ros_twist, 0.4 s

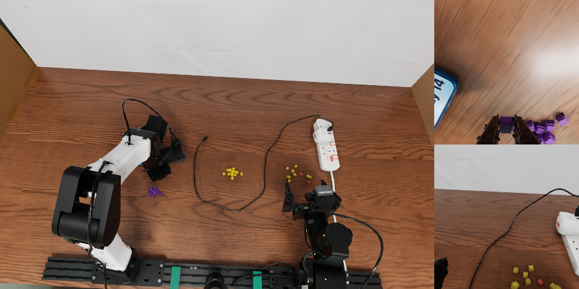R 242 -239 170, 99 9 -12, 10 -99 5, 95. L 304 204 47, 4 -1 -100, -84 -54 -3, 8. Camera -13 16 884, 46 0 -89, 5 -100 2

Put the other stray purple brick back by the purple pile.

right_twist: {linear: {x: 0.000, y: 0.000, z: 0.000}, angular: {x: 0.00, y: 0.00, z: 0.00}}
right_gripper: {position: 0.095}
left_twist: {linear: {x: -0.052, y: 0.006, z: -0.033}, angular: {x: 0.02, y: 0.06, z: 0.00}}
left_gripper: {position: 0.000}
